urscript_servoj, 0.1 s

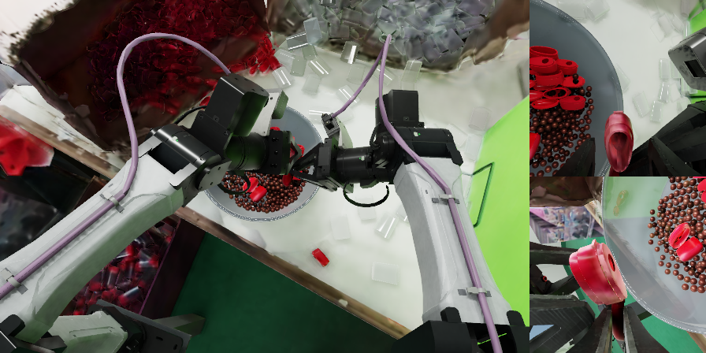R joints 16 119 103 -64 -57 7, 373 24 195, -14 83 -54, 16 -52 -84, 7. L joints -18 92 76 -34 17 -32, 393 49 212, 49 -47 -74, -2 -85 52, 35. Camera 153 1 752, 32 12 -94, 33 -94 -1
servoj([0.2808, 2.0720, 1.7914, -1.1138, -0.9907, 0.1306]) # right
rq_move(234) # right
servoj([-0.3177, 1.6006, 1.3204, -0.5953, 0.2919, -0.5515]) # left
rq_move(157) # left

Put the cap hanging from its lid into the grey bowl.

servoj([0.2811, 2.0734, 1.7944, -1.1174, -0.9898, 0.1304]) # right
rq_move(255) # right
servoj([-0.3196, 1.6254, 1.3300, -0.5901, 0.2819, -0.5669]) # left
rq_move(159) # left
